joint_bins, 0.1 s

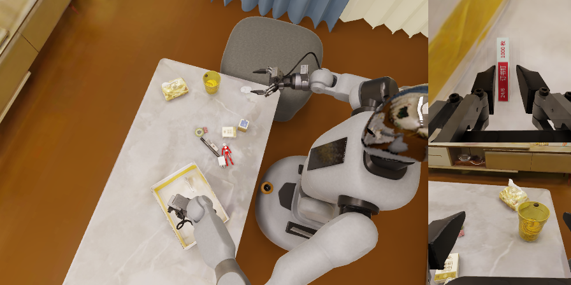R joints -112 66 58 125 32 -6 -16, 381 -352 264, 95 14 -28, 14 -99 -1, 98. L joints -16 -44 87 -88 -113 20 -36, 544 260 49, 41 1 -91, -16 -98 -8, 25. Camera 361 324 1360, 8 -30 -95, -96 -29 1

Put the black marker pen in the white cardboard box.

128 128 128 128 128 128 128 255 122 134 127 114 129 129 122 64
